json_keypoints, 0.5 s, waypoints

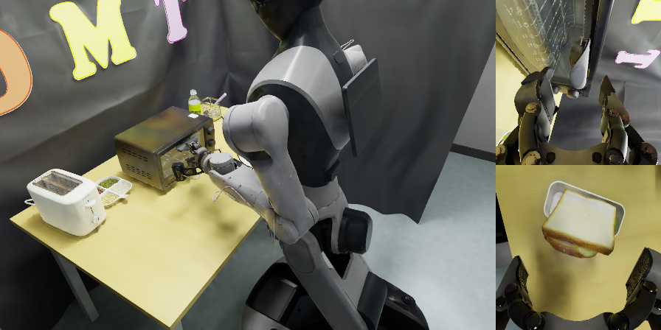R 236 -162 143, 20 54 -81, 98 -13 16, 121. L 421 18 177, 91 -36 -20, 21 0 98, 50. Camera -331 814 872, 43 -69 -58, -85 -52 0
{"right": {"points": [211.4, -227.0, 240.8, 166.7, -152.5, 132.2, 304.4, -170.7, 154.1]}, "left": {"points": [311.8, 62.1, 200.8, 428.6, 18.5, 211.5, 413.5, 18.2, 142.7]}}

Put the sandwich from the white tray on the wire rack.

{"right": {"points": [198.4, -201.9, 210.2, 177.4, -114.3, 104.2, 303.0, -174.8, 122.6]}, "left": {"points": [311.8, 62.1, 200.9, 428.5, 18.5, 211.4, 413.6, 18.3, 143.1]}}
